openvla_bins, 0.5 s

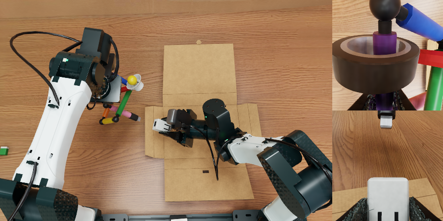R -6 49 853, -91 -5 42, 18 -95 27, 34. L -161 -42 756, -1 14 99, 100 5 0, 14. Camera 895, -1 -36 -93

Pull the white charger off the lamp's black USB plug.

138 115 113 133 137 128 0 128 149 152 120 119 123 0
